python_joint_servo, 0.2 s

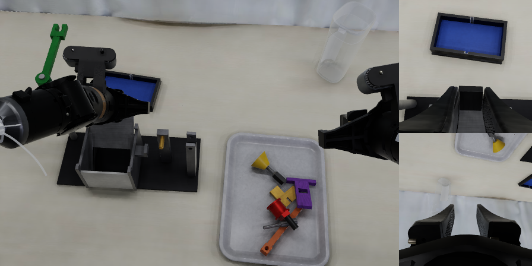R joints -4 63 -49 0 38 0, 303 -243 258, 66 13 -74, -20 98 0, 32. L joints -30 100 -58 38 28 -60, 388 152 127, 56 2 -83, 1 -100 -1, 22. Camera -15 -45 743, 50 4 -86, 8 -100 0
right.servo_j([-0.078, 1.093, -0.849, -0.006, 0.661, -0.004])
right.gripper.move(0.032)
left.servo_j([-0.522, 1.748, -1.021, 0.663, 0.493, -1.046])
left.gripper.move(0.022)

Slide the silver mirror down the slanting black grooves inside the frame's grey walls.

left.servo_j([-0.534, 1.747, -0.975, 0.721, 0.465, -1.118])
left.gripper.move(0.014)
